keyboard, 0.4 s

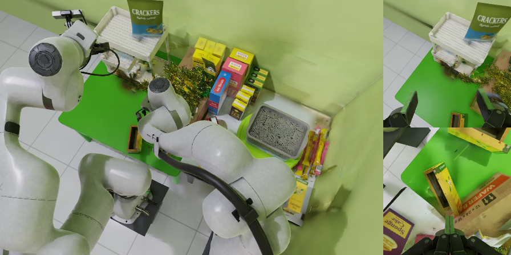R -104 1060 442, 0 100 -3, -37 2 93, 0. L -344 706 585, -9 72 69, 99 -1 14, 91. Camera 1239, 0 92 39, 100 0 0

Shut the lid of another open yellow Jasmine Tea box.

R> a10 f39 w5 q9 x1 L> a7 r2 w2 x1
